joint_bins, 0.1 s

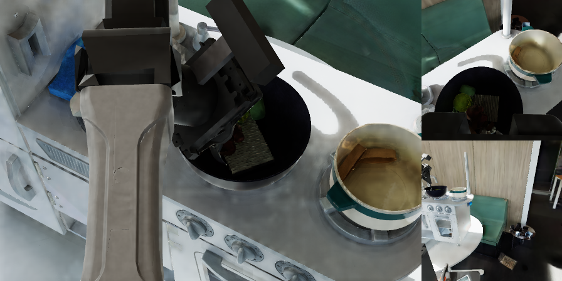R joints 19 141 147 -69 38 60, 540 104 145, 52 -47 -71, -74 -67 -10, 11. Camera 144 -5 761, 52 16 -84, 28 -96 0

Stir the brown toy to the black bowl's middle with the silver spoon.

128 128 127 129 128 128 0
